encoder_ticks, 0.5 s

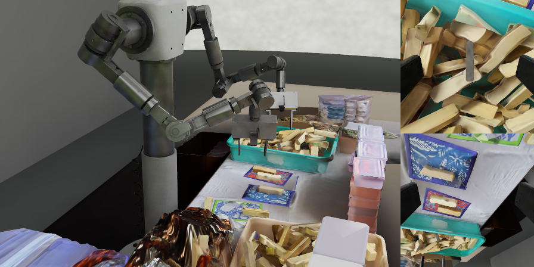R joints 142 -91 -114 -67 44 110 107, 447 -77 237, -12 36 -93, -95 -30 0, 94. L joints -100 -75 94 -106 -37 102 57, 463 438 177, 13 -35 -93, -95 -32 -1, 94. Torso joints 400. Base. Camera 834 -1676 910, -33 88 -34, 94 35 0
3663,1012,746,1289,2545,3303,3262,94,911,1198,3121,847,1632,3206,2693,94,400,0,0,2048

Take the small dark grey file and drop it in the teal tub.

done
